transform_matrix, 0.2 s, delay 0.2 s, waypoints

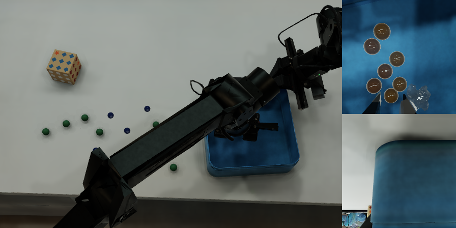R 458 -193 56, -5 66 -75, -100 -7 1, 3. L 358 -127 25, 15 -18 -97, -18 -97 15, 21. Camera 26 0 872, 40 3 -91, 2 -100 -2
right matrix: 0.047 -0.997 -0.053 0.458 -0.748 -0.070 0.660 -0.193 -0.662 0.009 -0.749 0.056; gripper: 0.003
left matrix: 0.972 -0.181 0.149 0.358 -0.153 -0.971 -0.182 -0.127 0.178 0.154 -0.972 0.025; gripper: 0.021

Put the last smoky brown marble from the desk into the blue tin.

right matrix: 0.046 -0.997 -0.065 0.459 -0.747 -0.077 0.661 -0.193 -0.664 0.018 -0.748 0.056; gripper: 0.000
left matrix: 0.972 -0.182 0.151 0.356 -0.153 -0.971 -0.185 -0.117 0.181 0.157 -0.971 0.044; gripper: 0.020
